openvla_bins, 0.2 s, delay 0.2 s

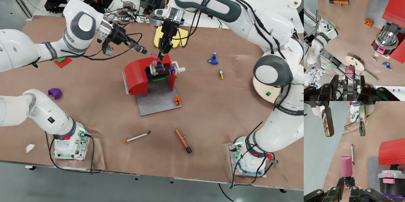R 45 -217 914, -28 87 41, -29 -48 82, 12. L -40 -243 873, 80 34 49, -29 -49 82, 40. Camera 1110, 1 -44 -90

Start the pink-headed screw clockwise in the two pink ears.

128 128 128 128 128 128 1 128 128 128 128 128 128 121
